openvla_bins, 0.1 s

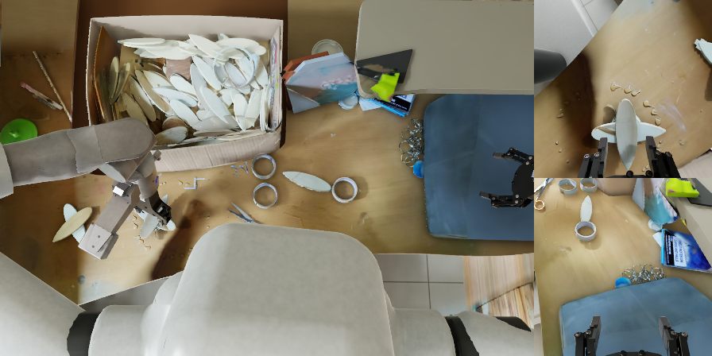R 416 -4 899, -61 -18 77, 34 -94 5, 69. L -231 71 977, -10 42 90, -88 -46 12, 45. Camera 1021, 0 -25 -97

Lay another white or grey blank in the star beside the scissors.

128 128 128 128 128 128 255 128 129 130 128 128 128 169
